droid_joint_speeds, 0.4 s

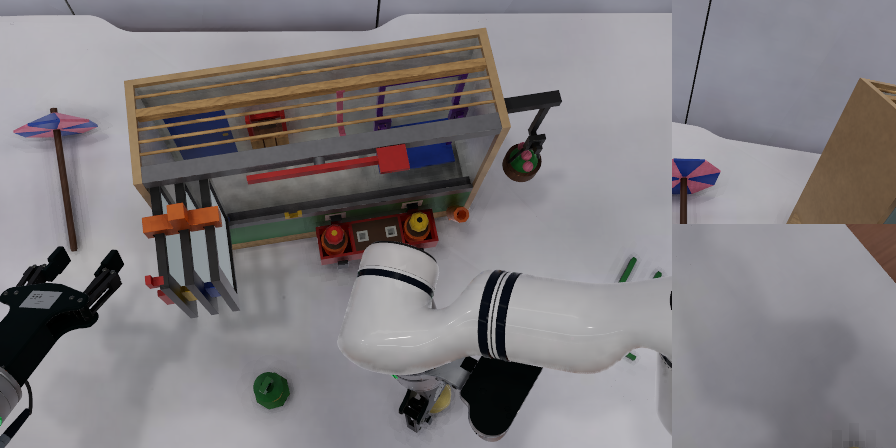R joints 68 114 27 61 68 -80 17, 224 -103 21, -13 -22 -97, -84 54 -1, 53. L joints -35 -62 22 -117 63 71 19, 330 238 190, 81 -31 -50, -16 -93 33, 53. Camera 156 4 868, 30 0 -96, -1 -100 0

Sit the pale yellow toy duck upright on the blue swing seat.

[0.04, -0.01, -0.10, -0.02, 0.09, 0.09, 0.01, 0.54, 0.00, 0.00, 0.00, 0.00, 0.00, 0.00, 0.00, 0.01]
